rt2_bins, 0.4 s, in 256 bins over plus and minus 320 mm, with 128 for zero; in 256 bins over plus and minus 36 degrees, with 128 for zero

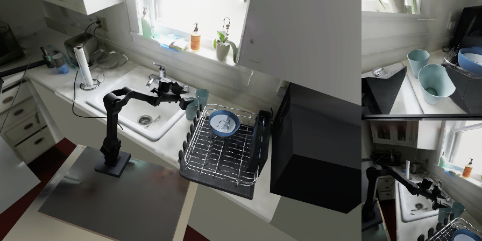R 448 -293 160, 64 -70 -31, -74 -68 0, 85. Camera -546 -543 1000, 67 20 -71, 29 -96 0

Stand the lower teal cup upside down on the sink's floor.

0 112 135 127 127 129 126 1
